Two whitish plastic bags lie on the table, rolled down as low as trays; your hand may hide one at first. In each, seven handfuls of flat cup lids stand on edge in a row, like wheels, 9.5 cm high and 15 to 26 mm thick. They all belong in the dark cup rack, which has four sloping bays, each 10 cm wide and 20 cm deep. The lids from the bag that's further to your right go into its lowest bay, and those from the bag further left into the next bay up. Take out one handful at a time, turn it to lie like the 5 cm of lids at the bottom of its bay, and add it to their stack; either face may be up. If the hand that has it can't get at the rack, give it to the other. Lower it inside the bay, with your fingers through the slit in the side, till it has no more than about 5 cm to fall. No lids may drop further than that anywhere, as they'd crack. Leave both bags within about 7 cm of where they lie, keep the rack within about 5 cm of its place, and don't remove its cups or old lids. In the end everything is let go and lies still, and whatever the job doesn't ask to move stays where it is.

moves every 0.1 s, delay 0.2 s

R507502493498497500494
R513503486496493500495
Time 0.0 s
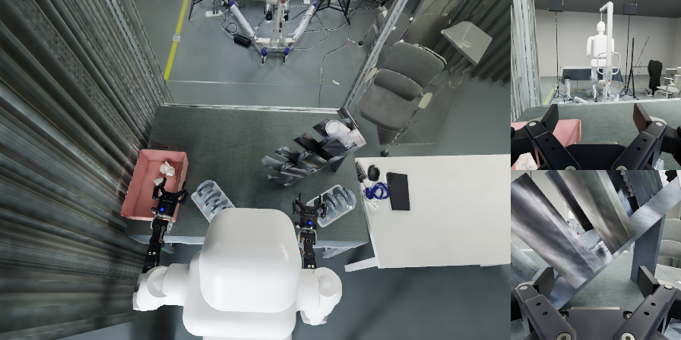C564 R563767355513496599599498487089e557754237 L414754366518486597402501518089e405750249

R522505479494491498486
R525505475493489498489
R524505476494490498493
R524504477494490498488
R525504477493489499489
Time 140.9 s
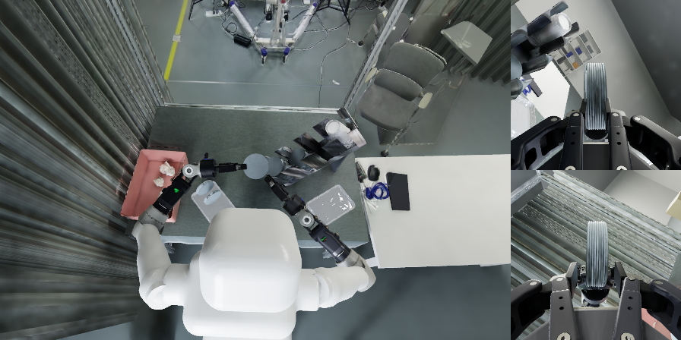C564 R512712350430470565509586550044e593739268 L492710358599487503510584553023e404729304

R494496506
R498500503501500500460
R500500501501500500460
R500501500500500500468
R500500500500500500476
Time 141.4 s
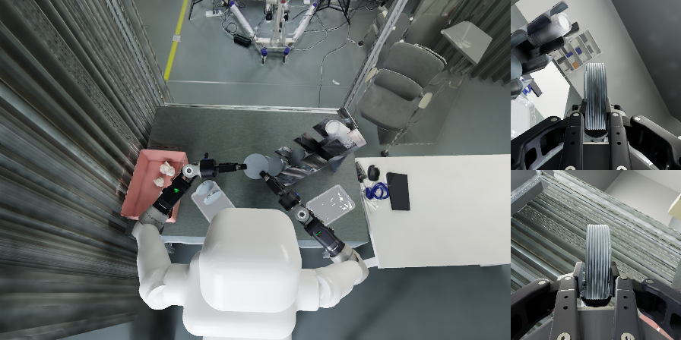C564 R509710353430469565509586551024e589740272 L492710358599487503510584553023e404729304

R500500500500500500477
R500500499500500500477
L500501499500500500523
L500501499500500500523
L500500500500500500519
L500500500499500500505
hold
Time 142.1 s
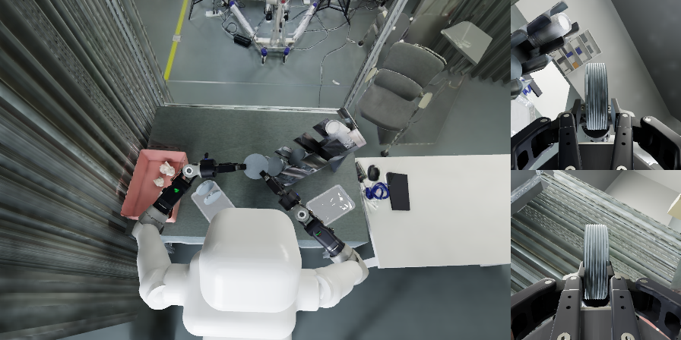C564 R509710353430469565509586551023e589740272 L492710358599487503510584553043e404729304

hold
hold
L492501500
L484502499
L475509497502498502500
L469515495504498504500
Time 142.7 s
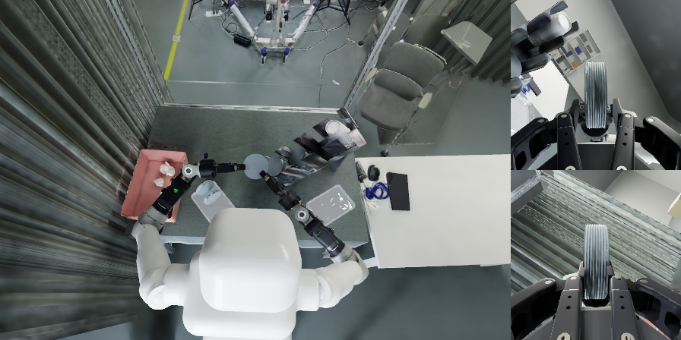C564 R509710353430469565509586551023e589740272 L490711358599487502510585552044e402729303

L476512496502498504500
R503502503500501499490 L483517493504497507500
R506503506499503498490 L485525487508496511500
R506503506499503498490 L488521490506496508500
R508503506500504498490 L488521489506496508500
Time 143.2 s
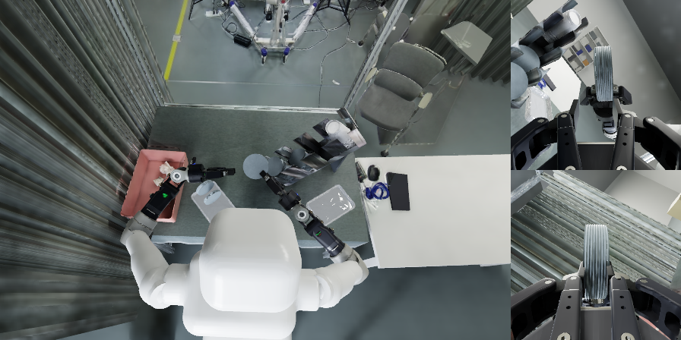C564 R509711354431470566511586550023e590740272 L479720354600498506498580560044e394728296

R511505509499505497490 L486526487508496510500
R509505508499504498490 L487520490506497508500
R511506510499506497490 L487520491506496508500e492504482
R515508513498508496490 L484526490509495511500e490504477
R512506510498506497490 L488521492505497508500
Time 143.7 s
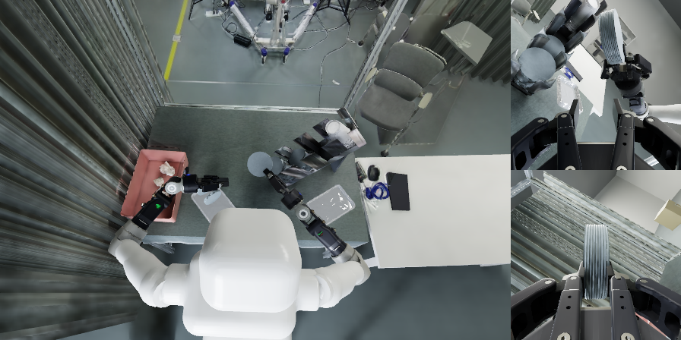C564 R513713357435474572518586548023e591739272 L473731349598511514482570570044e387728287

R513507511498506496490 L486520494505497508496
R516508514498508495490 L482526494509495511500
R513505511499506497490 L486520495506496508500
R512505511499506497490 L486519497505497507500
R516508514498508495490 L482525499508496510500
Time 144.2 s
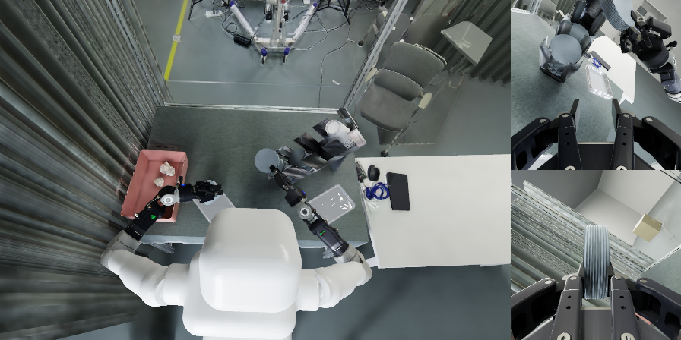C564 R520716363442481579529586542023e592739271 L466743345594525523467556576041e383728279

R512505511498506497490 L486520498506496508500
R512505511499506497490 L485520499506496508500
R515507514498508496490 L481526501508495511500
R512505511498506497490 L485520500505497508500
R511504511499506497490 L484519501505497507495
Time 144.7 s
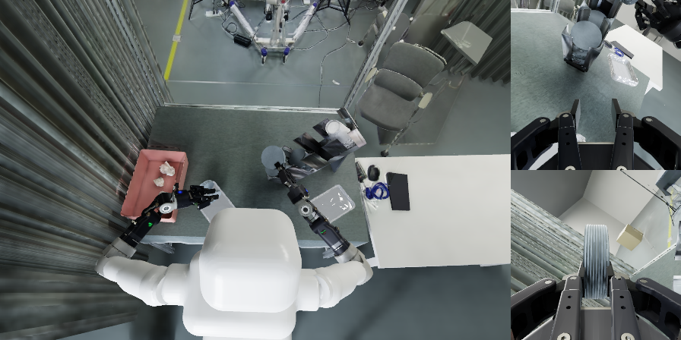C564 R526720369452488587540585534023e592738272 L458755345587536534453537580041e380728273

R515507515498508495490 L479525504508495510495
R511505511499506497490 L484521502505496508500
R510504510499505497490e495503502 L485519503505496508500e495494496
R511506512498506497490 L482520505507496509500e494494497
R511505511499506497490 L483521502506497509500
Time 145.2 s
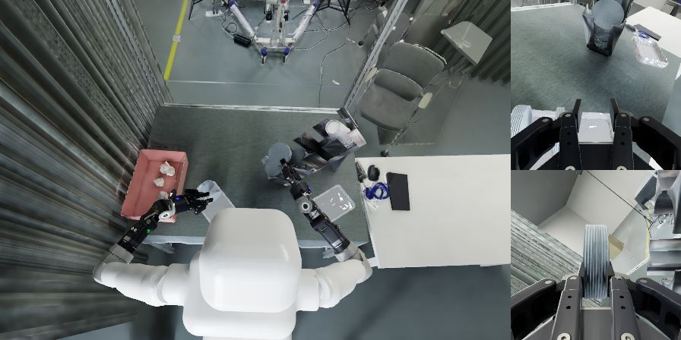C564 R532723374460494592549583527023e592738274 L451765347579543544444521580037e379728268

R506502507500503498490 L491512501503498504500
R505502506499503499490 L493510501502498503500
R506503506499503499490 L492511503503498504500
R505502506500503499490 L492511502502498504500
R505501505500503499490 L494509501502498503500e498497501
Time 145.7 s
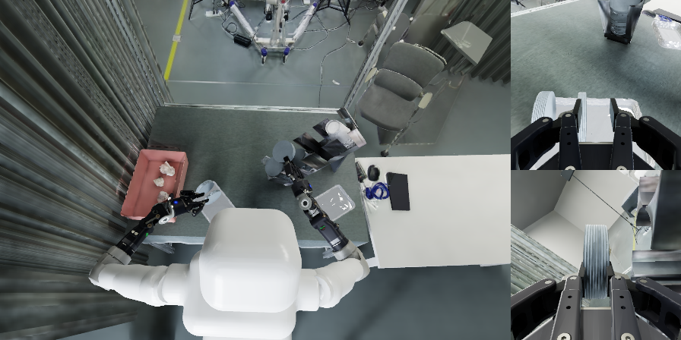C564 R536726378467497594553582521023e590739275 L445773348572547551439508579037e378727267

R504501504 L495507501502499503500e498497501
R503501504500502499490 L494506502502499503500
R503501504 L494504503502499502500
R503501504499502499490 L495505502501499502500
R503501503 L496506501501499502500
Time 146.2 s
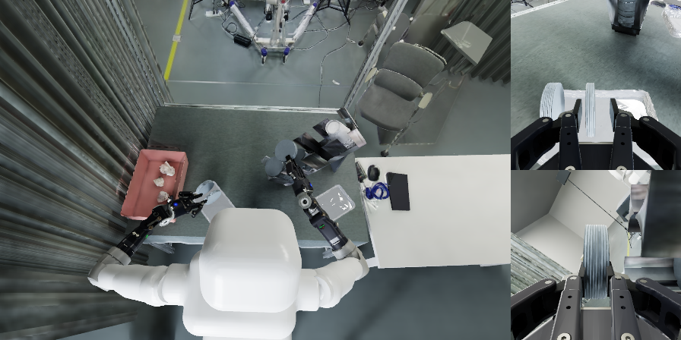C564 R538726380470498596555581519023e590739275 L442776349569548554437502578037e378727267

R501500502 L497504501
L499502500
hold
hold
hold
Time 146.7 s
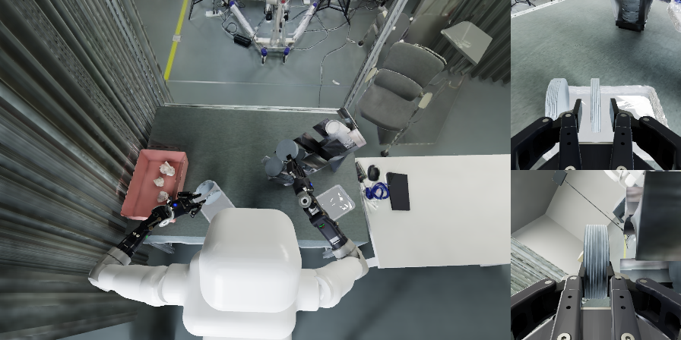C564 R538727380472499596556581517023e590739275 L441778349567549555437500577037e379728267

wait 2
R502502498501501500490 L501504501
R504504497 L502509502
R509512499 L504516504
R514517502 L506521506
R520524505 L507520506
R522527506 L506517505
R521527506 L504511504
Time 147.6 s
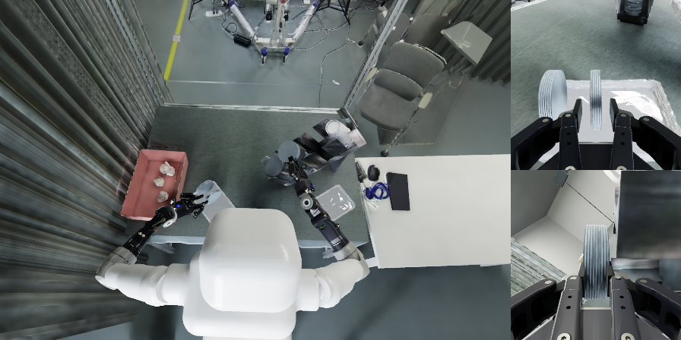C564 R543733381472498596556581518023e591739274 L443786351567549555436500577037e382732268

R520525506 L502506502
R513516504 L501501502501500500464
R508509501 L501500501501500500464
R503503500500501500514 L500499501500500500477
R502502500500501500513 L500499501500500500489e497496503
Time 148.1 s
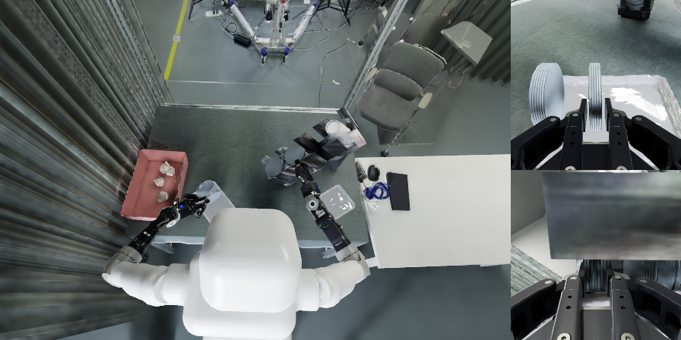C564 R550743383472498596556581518023e591739272 L444790352567549556437499577012e385734270

R501501500500500500510 L500499501500500500490
L498499501500500501490
L499500500500500501490
hold
hold
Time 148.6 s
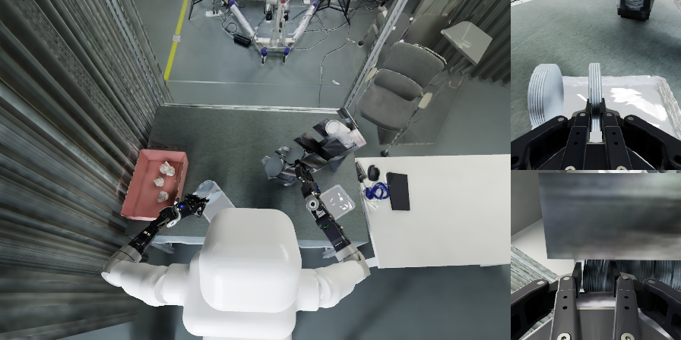C564 R550743383473498596556581518034e591739272 L445790352567549555437500577011e384734270

R502500497
R502500495
R504500489 L500494500
R506500485 L500489500
R506501485 L500477500
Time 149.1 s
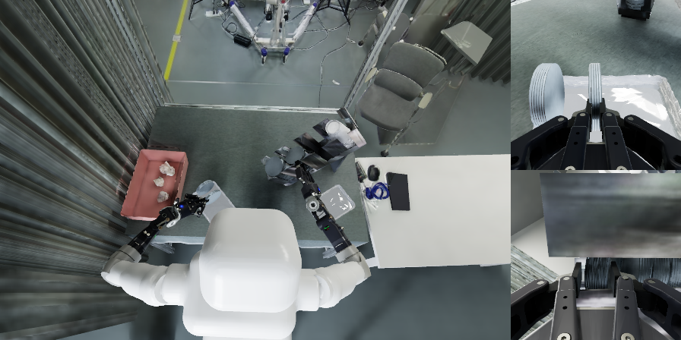C564 R551743381473498596556581518034e592739270 L444789352567549555437499577011e383733270

R505501486 L500468501
R505501486 L500466501500500499490
R503500485 L505467501497501496490
R502498485500499500500e504499485 L510467502495503494490
R502498486 L512468503496503493490
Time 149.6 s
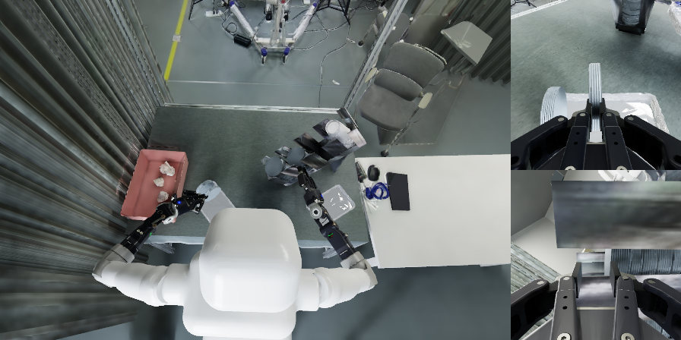C564 R553743373473498596556581518034e595737264 L446774352569549554437504577011e380728270

R493494486501496502500 L515469504494504491490
R484488485502493504500 L519470504492505489490
R487490490501495503500 L514479506496503493490
R486490491501494503500 L516480504495503492490
R482487489502492504500 L521475503491505489490
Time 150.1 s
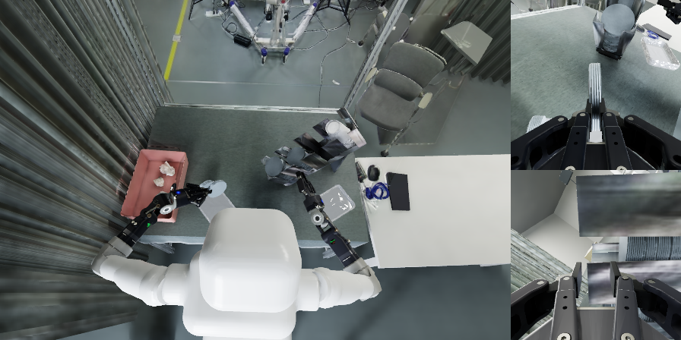C564 R549739367466495594551583523034e597737259 L453759353579543544444521580011e379725276

R486490491502494503500 L515480504495504492490
R485490491501494503500 L515480504495504492490
R481487489502492504500 L521476503491505489490e506497518
R486490492502494503500 L517480504495503492490
R486490492501494503500 L516481503495503493490
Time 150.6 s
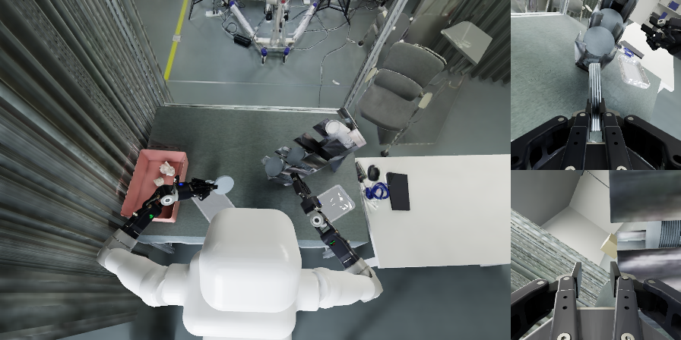C564 R540733362455489589542585532034e597736258 L462747354589534531456543579011e382726282

R480486489502492504500 L521476502491505489490
R485489491502494503500 L516481504494504492490
R485489491501494504500 L516482504495503493490
R480485489502492505500 L521476503492504489490
R485488492502494503500 L517481502494504492490
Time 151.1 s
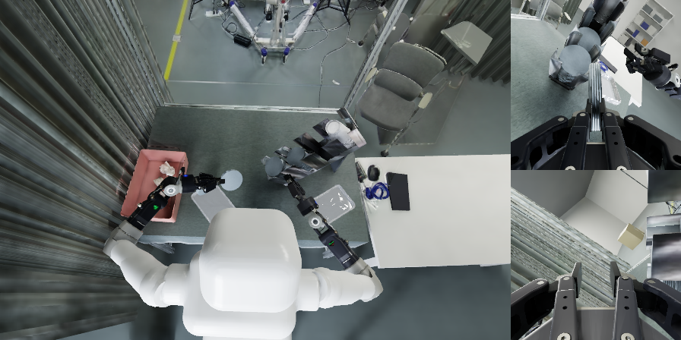C564 R533728357446484583534586539034e597737259 L470737356595524522468558575011e386725290

R485488492502495503500 L517482503494504492490
R481485489502493505500e494505502 L522476503492505489490
R485488491501494504500 L517482502494504492490
R486487492502494504500 L517482502494503492490
R482484490502492504500 L520478503492504490490
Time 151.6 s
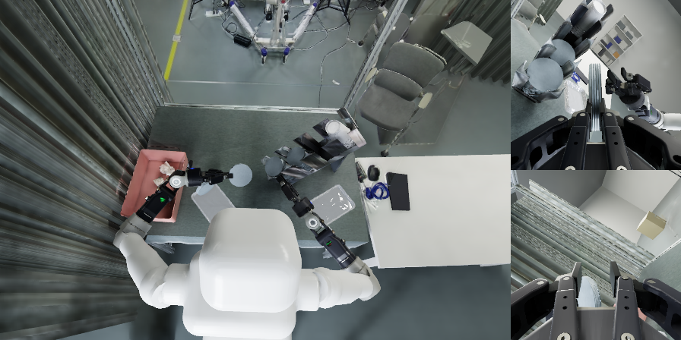C564 R525722353439477576523586545034e596738260 L479726356599510513484571568011e392726296

R485488492501494503500 L518481502494504492490
R488490494502496503500 L515485502495503494490
R488491494501495503500 L514486501495503493490
R489491494501495503500 L513487501496503494490
R492492495501497502500 L511490501496502495490
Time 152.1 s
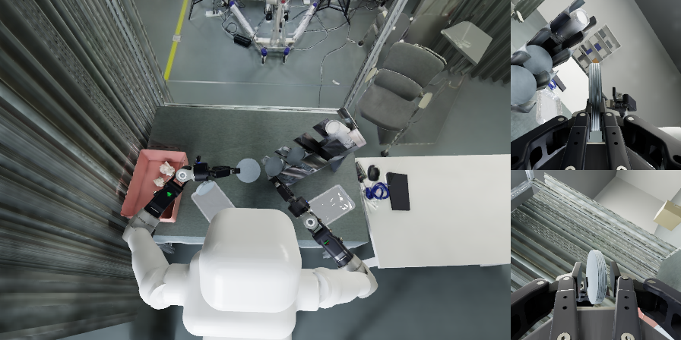C564 R518716349433472568514586549034e594739262 L487717358600496507499580559011e398727301

R494495497 L507493500498501497490
R496497498500498501500 L506495500498501498490
R497497498 L506494501498501497490
R497498498 L507494500498502497490
R497498498501499501500 L506495500498501498490
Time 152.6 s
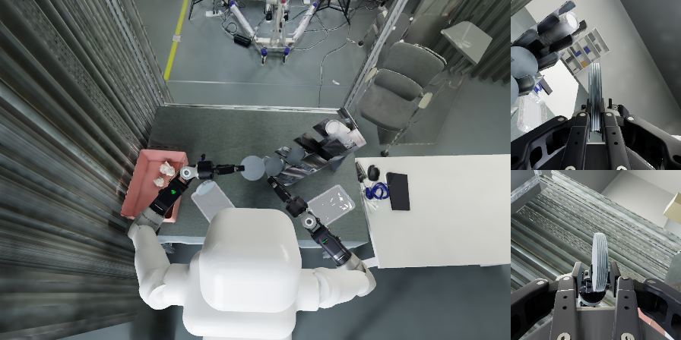C564 R516714348431470566510586550034e593739263 L491713358599491505505583555011e402728303

R497498499 L505494500499501498490
R498498499 L505494500499501497490
R498498499 L505496500
L503498500
hold
